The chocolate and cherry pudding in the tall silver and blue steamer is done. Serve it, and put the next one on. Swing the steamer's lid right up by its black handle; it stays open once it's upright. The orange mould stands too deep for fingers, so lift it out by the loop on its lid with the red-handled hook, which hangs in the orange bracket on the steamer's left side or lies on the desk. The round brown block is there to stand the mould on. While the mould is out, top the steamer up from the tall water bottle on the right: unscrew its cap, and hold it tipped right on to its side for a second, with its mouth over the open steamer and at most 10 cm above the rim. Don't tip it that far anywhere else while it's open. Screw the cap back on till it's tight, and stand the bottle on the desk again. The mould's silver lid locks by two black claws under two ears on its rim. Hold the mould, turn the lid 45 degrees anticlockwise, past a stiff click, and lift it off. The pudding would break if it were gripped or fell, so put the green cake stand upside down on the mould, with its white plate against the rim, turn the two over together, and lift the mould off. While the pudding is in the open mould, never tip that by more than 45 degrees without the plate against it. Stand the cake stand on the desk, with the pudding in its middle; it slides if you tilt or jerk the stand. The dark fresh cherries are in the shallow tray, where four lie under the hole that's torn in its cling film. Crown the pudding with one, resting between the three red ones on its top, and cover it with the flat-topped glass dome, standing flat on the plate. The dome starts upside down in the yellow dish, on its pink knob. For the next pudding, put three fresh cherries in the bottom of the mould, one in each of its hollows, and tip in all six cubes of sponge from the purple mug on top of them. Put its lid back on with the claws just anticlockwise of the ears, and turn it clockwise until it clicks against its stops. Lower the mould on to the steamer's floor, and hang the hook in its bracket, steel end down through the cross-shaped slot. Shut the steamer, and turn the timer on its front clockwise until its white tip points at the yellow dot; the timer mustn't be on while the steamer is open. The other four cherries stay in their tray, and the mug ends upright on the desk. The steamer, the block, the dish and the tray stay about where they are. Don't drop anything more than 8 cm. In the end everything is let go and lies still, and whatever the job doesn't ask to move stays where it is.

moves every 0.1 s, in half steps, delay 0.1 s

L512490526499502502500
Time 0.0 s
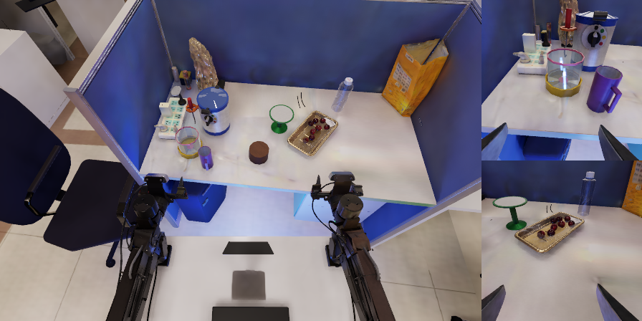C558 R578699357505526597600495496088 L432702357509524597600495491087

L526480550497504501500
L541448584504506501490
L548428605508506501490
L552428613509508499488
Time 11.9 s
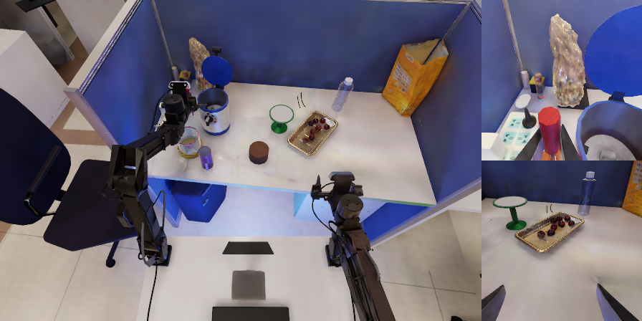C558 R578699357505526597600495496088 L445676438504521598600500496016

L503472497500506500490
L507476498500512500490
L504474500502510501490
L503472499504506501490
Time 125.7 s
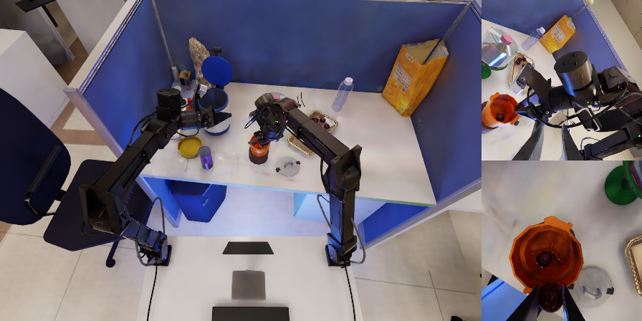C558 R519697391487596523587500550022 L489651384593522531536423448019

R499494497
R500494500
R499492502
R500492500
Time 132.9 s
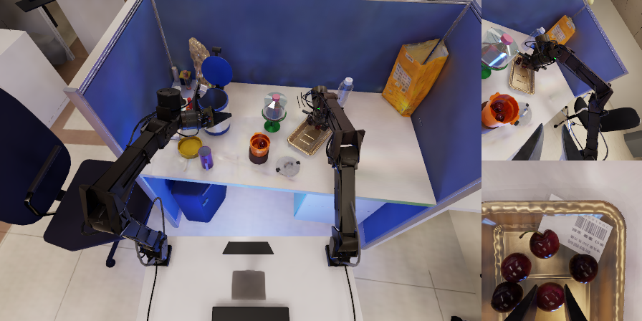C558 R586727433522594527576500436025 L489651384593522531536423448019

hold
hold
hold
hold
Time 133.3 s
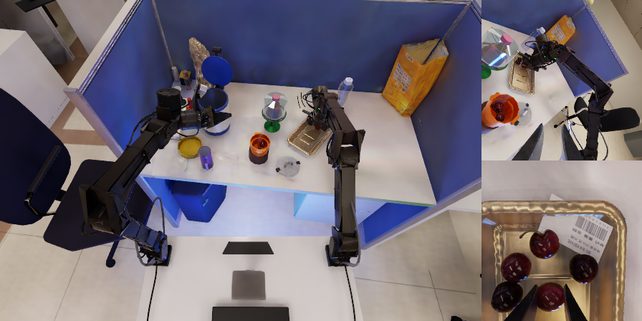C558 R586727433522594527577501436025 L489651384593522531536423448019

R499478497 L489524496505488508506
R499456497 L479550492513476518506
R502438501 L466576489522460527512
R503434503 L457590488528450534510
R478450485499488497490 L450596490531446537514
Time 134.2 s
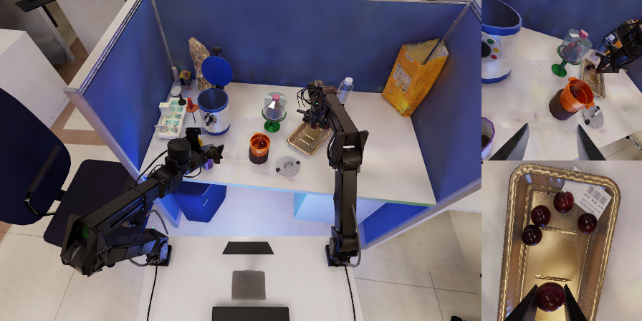C558 R574713423516596525588498452025 L476684377552537577583458463049

R390438446504438500490 L443586492534442536510
R392444441503438499504 L441586491534442536514
R393444439503440499500 L440582488534442534510
R390450435501438498490 L452554491530454524509
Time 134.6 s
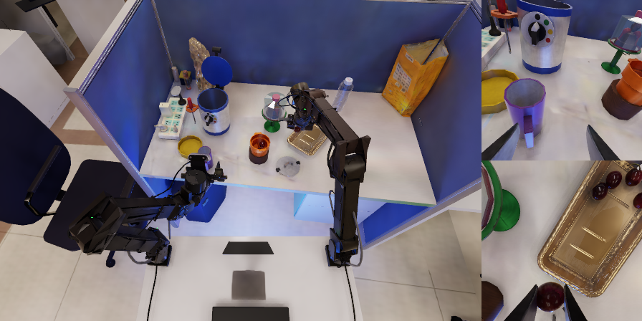C558 R552703411503596529600499491025 L467706373514532594599489489067

R388456433500438500490 L462526494524464515505
R385470430500436500504 L479502499517480506500
R386480428500436500500 L488496498508490501500
R409490445500450500490 L494496498
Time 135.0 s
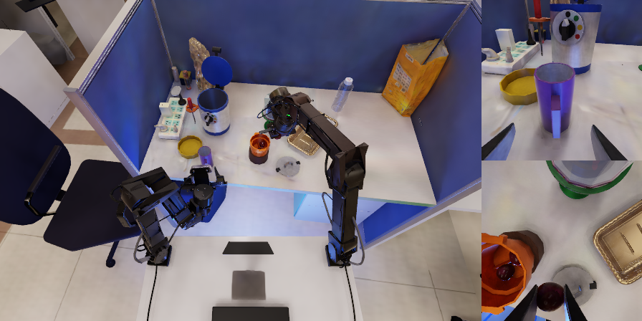C558 R530697397491596526595500532025 L461711372494520598600499506073

R435492463502464501490 L494502498
R471492485504482500504 L494502498
R490492498504494500500 L494502498
R498490506504498500490 L496502499
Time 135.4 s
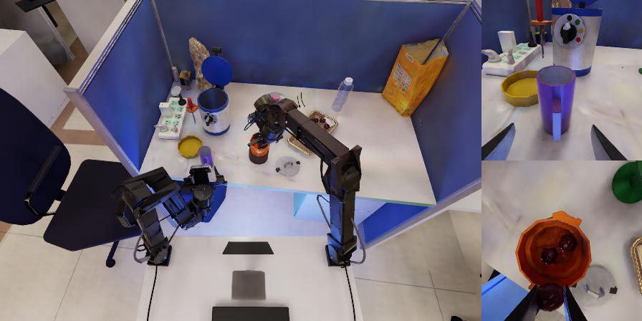C558 R519697389486597521586501552025 L461711372493519598600499507073

R499490508
R499490508504500500504
R499490508
R500494506504502500490
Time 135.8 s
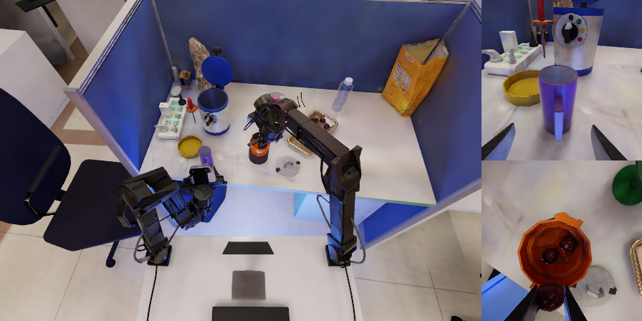C558 R518696390486597522585501552025 L461711372493519598600499508073

R501496503
R501498503502500501504
hold
R497498501500500500490
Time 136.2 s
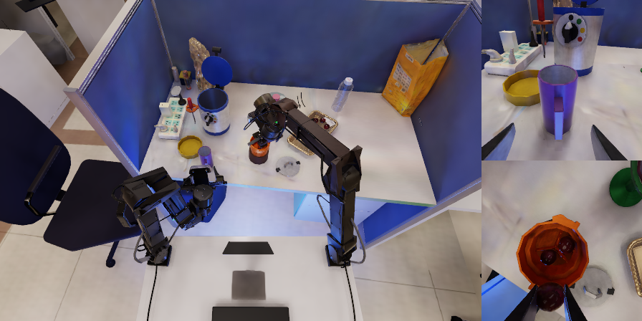C558 R519696390486596523585500552025 L461711372493519598600499508073

hold
R500500500500500500504
hold
R501502498500500500490
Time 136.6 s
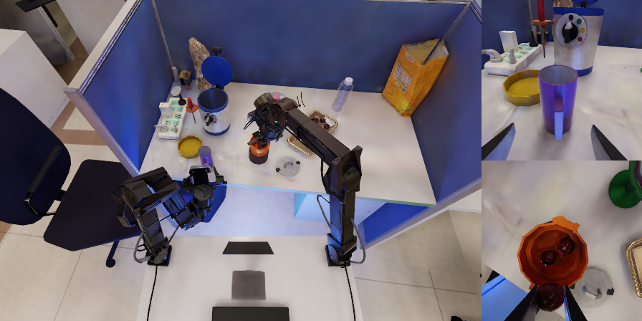C558 R519696390486596523585500552025 L461711372493519598600499508073

hold
R500498500500500500504
hold
R500498500500500500490
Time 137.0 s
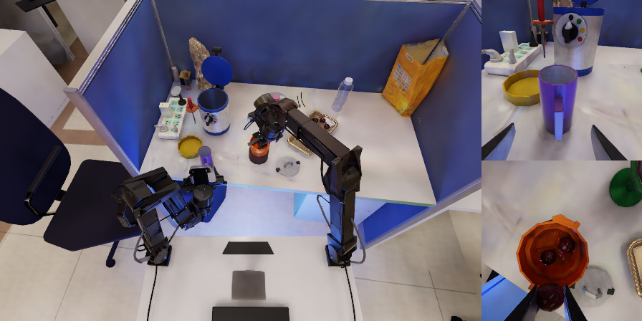C558 R519696390486596523585500552025 L461711372493519598600499508073

hold
R500500500500500500504
R490504509498472493500 L499514525
R482506519499446485490 L498528551
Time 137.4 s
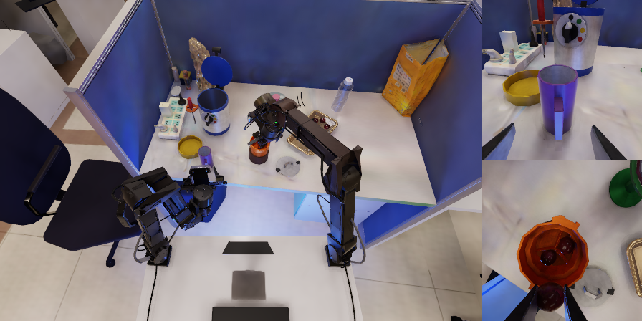C558 R518695391486596523584499554025 L461712373492519598600499508073

R478516519497428480490 L500524568
R477518515494424476504 L503514572503506499500
R475516514493422478500 L503506555502506501500
R477518511493424478490 L503504537
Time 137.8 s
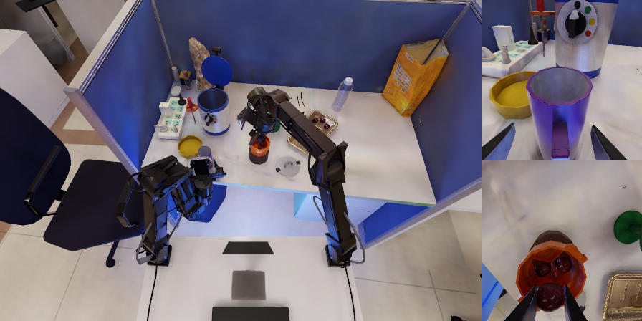C558 R514696397489598518555491583025 L459717385491519598600499509073

R486532503494446483490 L504502518500504500463
R493544495494466487504 L504502508500502500463
R497542497496484494500 L503502503500502500478
R497538501499494497490 L502502501499502502488
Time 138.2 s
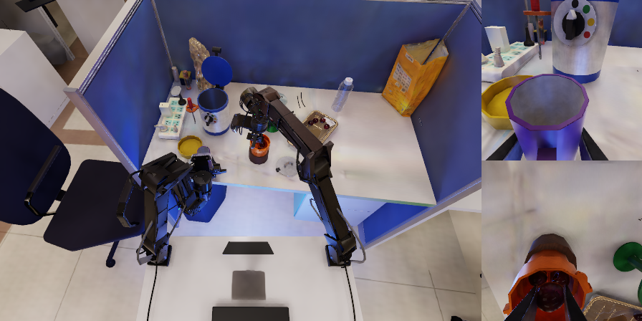C558 R511701398493599512526490596025 L460717388492519598600499508050

R497524501500498500514 L502502501497502501488
R497506503502498501506 L500502500497502501488
R497496501
R500496500
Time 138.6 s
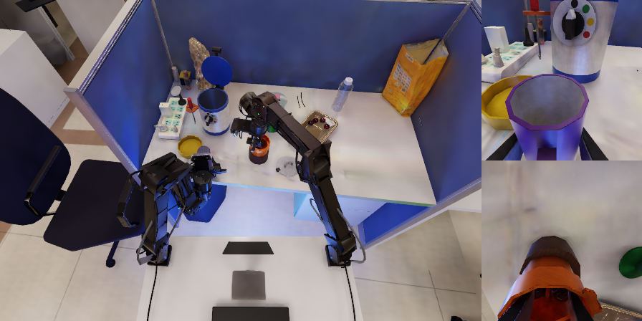C558 R511705398494599511525490596032 L460717388493519598600499508050

hold
hold
hold
L500472500
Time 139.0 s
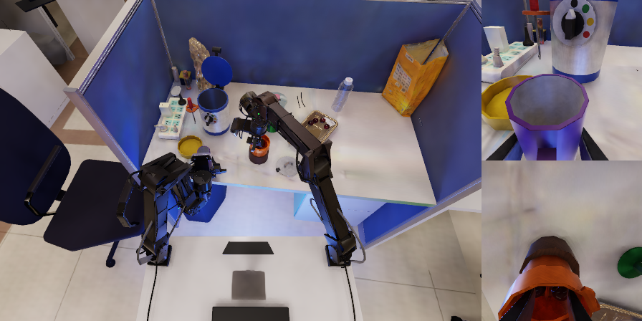C558 R511705398494599512524490596031 L460717388493519598600499507050

L500442500
L502420501
L503422499
L502454501
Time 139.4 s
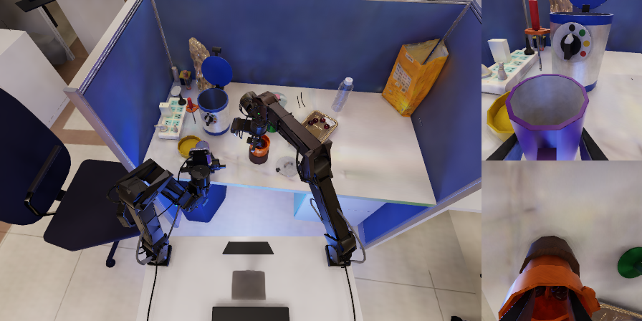C558 R511705398494599512524490596031 L460706388494520598600500506050

L501484503
L501494503
L501488503505498498490
L501486503506498496490
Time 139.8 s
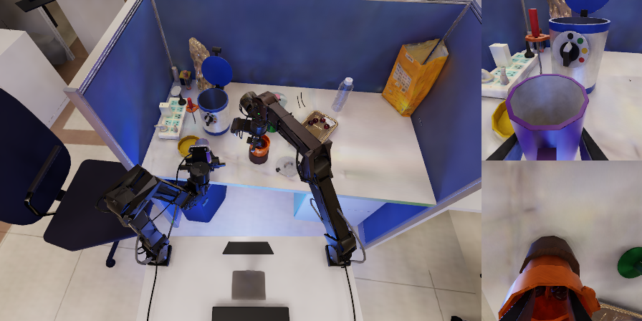C558 R511705398494599512524490596031 L460704388494522597600501506050

L501486503506498496490
L501490503
L501492503
L501494503
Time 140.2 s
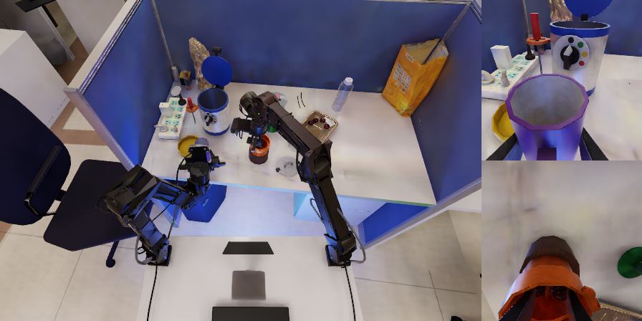C558 R511705398494599512524490596031 L460703388494520598600500507050

hold
hold
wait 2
R498472499503500503500 L512498507501510509490
R498444499507500505500 L525496514501518520490
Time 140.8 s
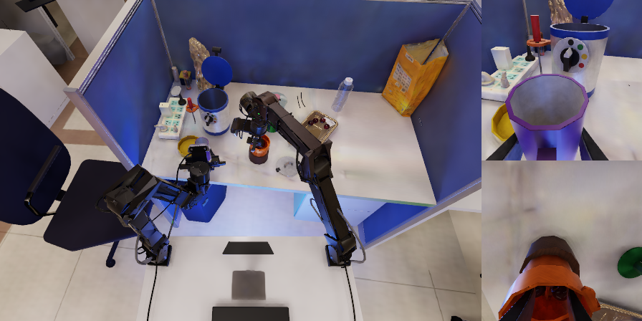C558 R511704398493599512524490596031 L460702388494519598600500506050

R500424500509500505500 L542492524499532532490
R501426496507500505500 L553490528498540540490
R518466485508510512505 L558494528498544544490
R534506476510520519505 L558498528498544546490
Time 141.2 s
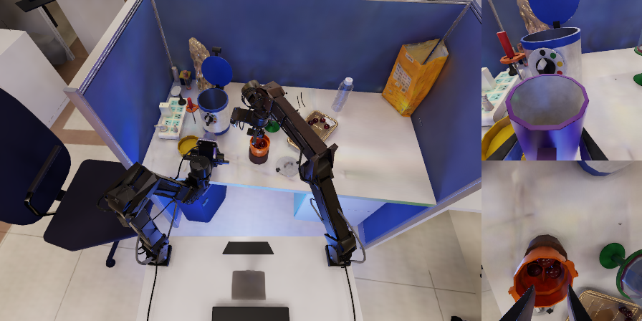C558 R512691397489598518525485596032 L467699393508519598598518488050

R543518482524532534512 L558500528497544548490
R548514486533540544510 L559500526497544548490
R548516486536544547510 L557500525497546548490
R547518488536544547506 L555500525496546545490
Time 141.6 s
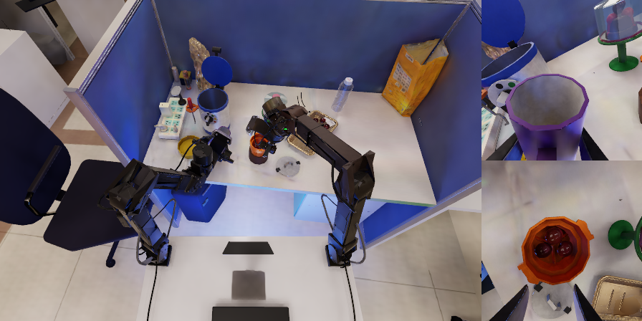C558 R524696388475590537550479584046 L479697401531526592579547460050

R550524487535544549507 L556502523496544545490
R552528485535544549505 L556504521496544545490
R553536483535544549507 L553504518499542549490
R553538483535542549505 L550504514502538552490
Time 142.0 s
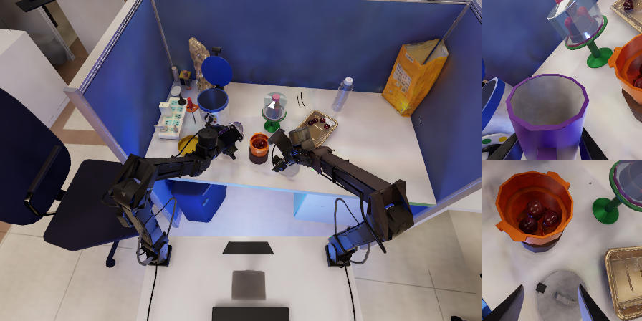C558 R535704382467574558573481565054 L488695406544535583554563444050

R555540484536542547500 L544506502508526554490
R559540486536544547500 L540506489513516556490
R548526492530536539500 L526506486515506546490
R535508498527528531500 L514502492513502535490
